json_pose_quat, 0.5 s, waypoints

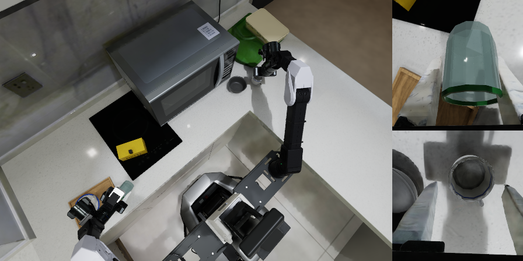R 409 -612 68, 28 -22 -93, -63 -78 -1, 68. L 400 287 56, 34 -63 -69, -94 -26 -22, 50. Camera 164 69 926, 26 -23 -94, -66 -75 0
{"right": {"position": [0.409, -0.612, 0.068], "rotation": [0.056, 0.927, -0.330, 0.171], "gripper": 0.068}, "left": {"position": [0.400, 0.287, 0.056], "rotation": [0.147, 0.708, -0.588, 0.362], "gripper": 0.050}}

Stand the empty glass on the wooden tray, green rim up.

{"right": {"position": [0.409, -0.612, 0.067], "gripper": 0.070}, "left": {"position": [0.412, 0.313, 0.070], "rotation": [0.045, 0.674, -0.694, 0.249], "gripper": 0.009}}
